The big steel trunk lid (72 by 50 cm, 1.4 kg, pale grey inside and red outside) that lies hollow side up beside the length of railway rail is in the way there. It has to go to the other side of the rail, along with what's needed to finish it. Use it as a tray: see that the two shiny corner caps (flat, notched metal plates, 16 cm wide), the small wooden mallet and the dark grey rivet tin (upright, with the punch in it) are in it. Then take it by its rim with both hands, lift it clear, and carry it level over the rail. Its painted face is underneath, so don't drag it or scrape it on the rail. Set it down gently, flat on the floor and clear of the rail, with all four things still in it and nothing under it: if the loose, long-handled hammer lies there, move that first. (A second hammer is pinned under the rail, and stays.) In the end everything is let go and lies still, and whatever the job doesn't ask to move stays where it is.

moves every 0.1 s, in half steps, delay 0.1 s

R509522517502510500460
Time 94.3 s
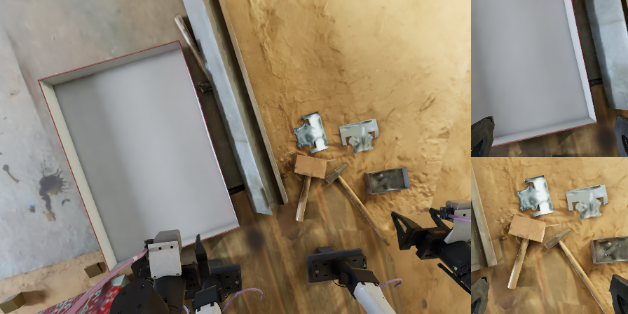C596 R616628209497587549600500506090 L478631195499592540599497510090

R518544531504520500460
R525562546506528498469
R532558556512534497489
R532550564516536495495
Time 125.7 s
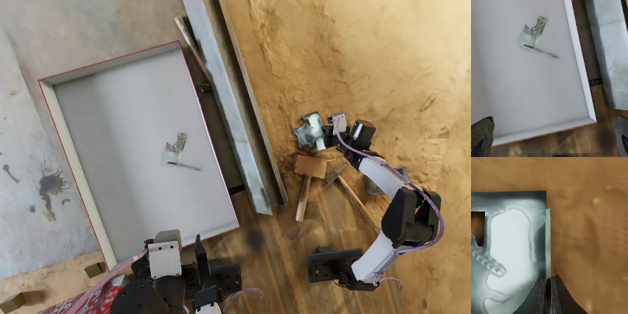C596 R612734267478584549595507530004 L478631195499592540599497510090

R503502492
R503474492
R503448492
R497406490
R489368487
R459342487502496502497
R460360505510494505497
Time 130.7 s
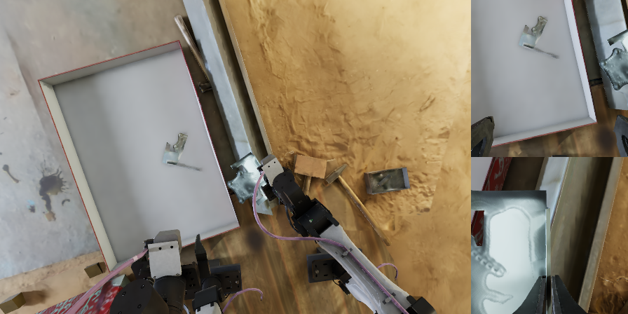C596 R537688228466584542583506556004 L478631195499592540599497510090

R425494477
R428512475502500498497
R430520473502500496497
R430520475
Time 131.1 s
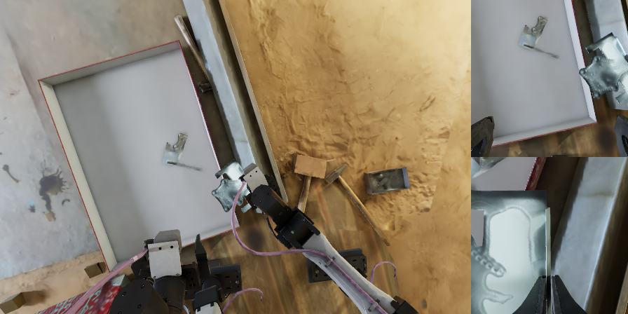C596 R524688222463583542580506559004 L478631195499592540599497510090

R427520479506500498497
R425522481506500500497
R427524481506500500497
R425528483506502502497
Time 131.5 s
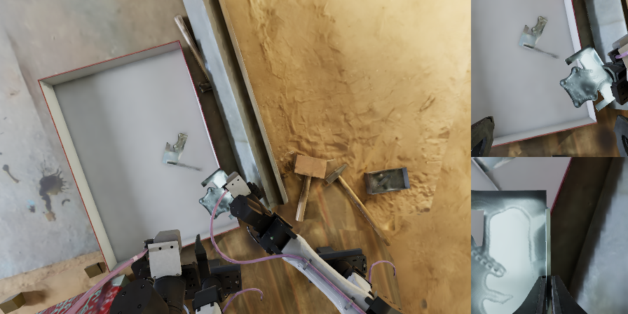C596 R512693215463584540578505563004 L478631195499592540599497510090

R423526483508500503497
R421526482508500503497
R421526482508500503497
R421528480508500503497
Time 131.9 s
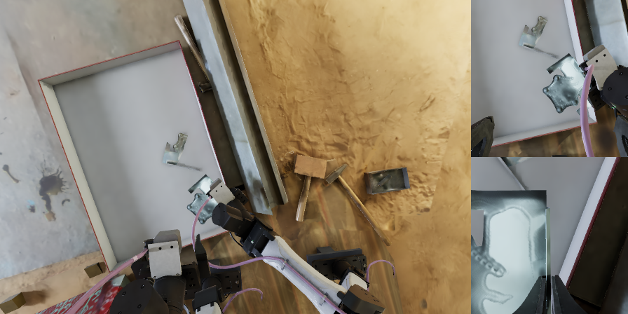C596 R501699210461584538575504566004 L478631195499592540599497510090

R425528481508500503497
R425530481508500503497
R423530479508500503497
R423530479506500502497
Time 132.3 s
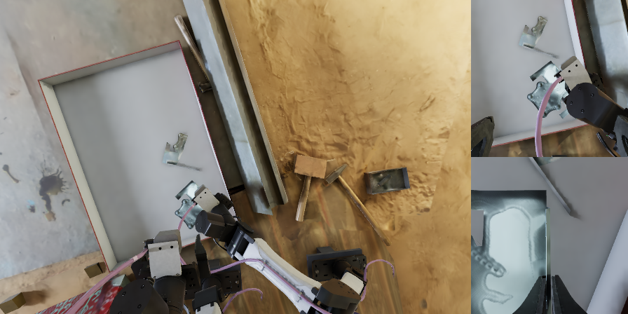C596 R489705204459583538573504569004 L478631195499592540599497510090

R423532477506500500497
R425534477506500500497
R432538475506500498497
R438544474504500496497
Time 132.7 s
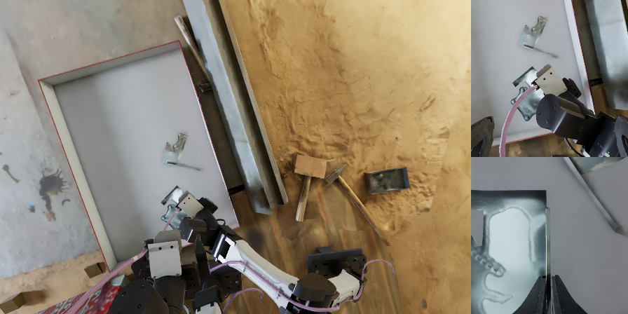C596 R475710199455581538570505571004 L478631195499592540599497510090

R444546474504500494497
R451542479504500494497
R465536484504502494497
R479536488504504494497
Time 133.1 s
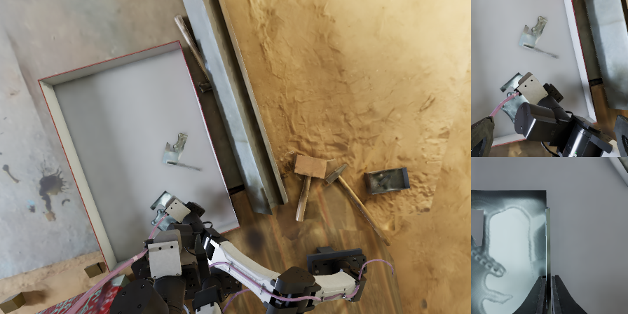C596 R464716194454581536567505574004 L478631195499592540599497510090

R486534495504504494497
R492534497504504494497
R494530500504504494497
R494526500504504496497
